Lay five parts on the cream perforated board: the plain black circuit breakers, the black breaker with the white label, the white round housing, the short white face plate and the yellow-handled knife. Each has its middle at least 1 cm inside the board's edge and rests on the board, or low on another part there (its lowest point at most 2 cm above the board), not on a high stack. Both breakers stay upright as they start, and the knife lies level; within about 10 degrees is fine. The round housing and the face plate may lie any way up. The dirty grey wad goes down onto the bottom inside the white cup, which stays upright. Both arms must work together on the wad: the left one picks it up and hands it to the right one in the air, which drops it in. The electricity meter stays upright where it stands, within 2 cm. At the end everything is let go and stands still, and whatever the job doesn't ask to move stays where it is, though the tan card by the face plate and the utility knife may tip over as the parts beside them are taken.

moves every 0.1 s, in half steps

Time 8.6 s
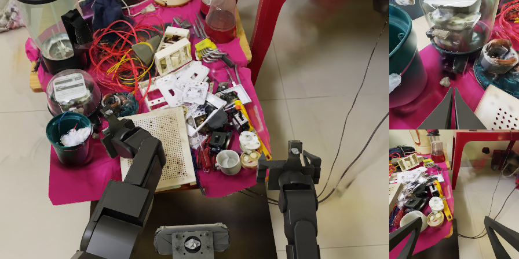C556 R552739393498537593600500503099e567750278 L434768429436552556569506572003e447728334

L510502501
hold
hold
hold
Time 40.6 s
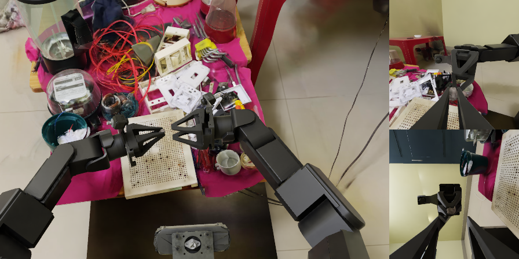C556 R483730403400502491502600500043e575719343 L479729402593501537537499407012e394713323

R466490496498500508500
R475498498
R478500500
R478500500e467520490
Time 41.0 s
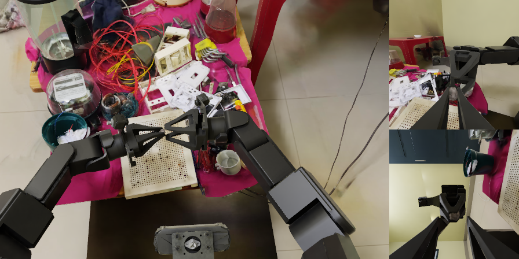C556 R480730402400502491501600501043e571722341 L479729402593501537537499407012e394713323

R477500498e463524488
R475494498497500507500
R479502497
R483504499
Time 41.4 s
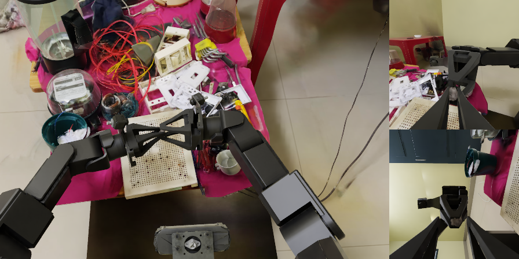C556 R477729402400499491499600501043e567725340 L479729402593501537537499407012e394713323

R486504500
R488504500e484506498
R491504501e486506497
R491502501
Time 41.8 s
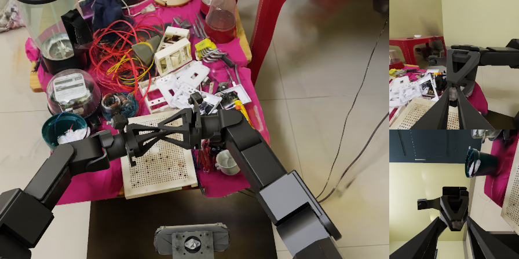C556 R476728402400500491500600501043e566726340 L479729402593501537537499407012e394713323

R494508499
R497508499
R497504499
R496500498
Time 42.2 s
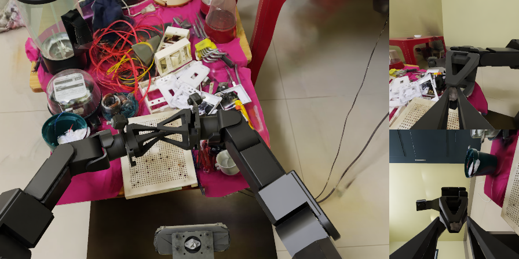C556 R475729402400500491500600500043e565726340 L479729402593501537537499407012e394713323

hold
hold
hold
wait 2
R500500500500500500479
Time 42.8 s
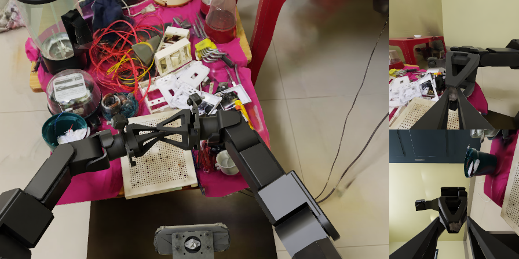C556 R475729402400500491500600500038e565726340 L479729402593501537537499407012e394713323

R500500500500500500479
R500500500500500500489
hold
hold
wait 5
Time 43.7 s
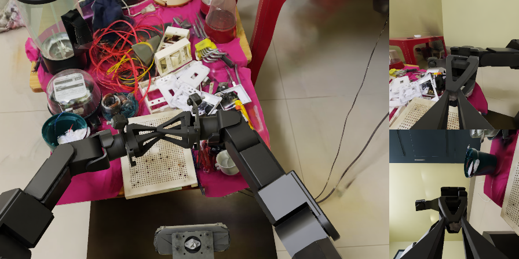C556 R475729402400500491500600500025e565726340 L479729402593501537537499407012e394713323

R500500500500500500483 L500500500500500500529
R500500500500500500483 L500500500500500500529
R500500500500500500484 L501500502500500500523
R499502496 L494502509500496500506
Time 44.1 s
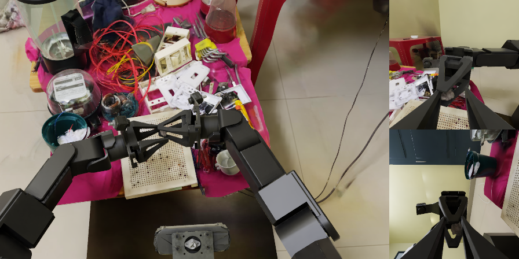C556 R476729403400499493499600500025e565726340 L481728401594500534534499406036e394713323

R498502494 L492502510
R498502494 L492502510
R498502494 L492502510
R498502494 L492502510
R498502494 L492502510
R499502496 L463502498
R499502496 L432502487
R499502496 L378506485493484507500
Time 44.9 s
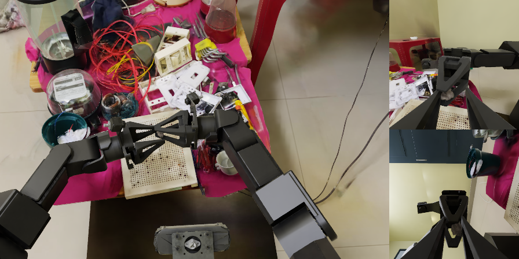C556 R472728401401498490498600500024e564726340 L477727398594500533533499406038e391711321

R510506501 L334508492487470516500
R547518513512498490490 L303512502485460522500
R573526519524492482500 L294518506483456525500
R573528517537480476500 L347514486482468519500
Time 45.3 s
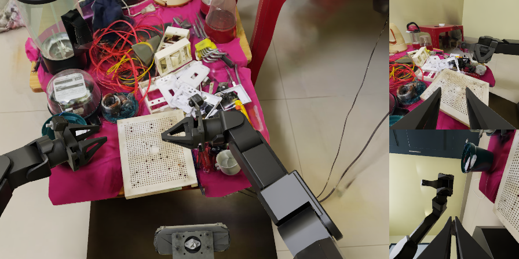C556 R479732399402506482504599512005e567724341 L440728400581516557558496419038e374701305

R572520515548472471500 L376512476479474516500
R578520521551472469500 L365512481480470518500
R587528519551472469500 L344510485483468521500
R586534518550472467500e547428539 L349520492480466520500
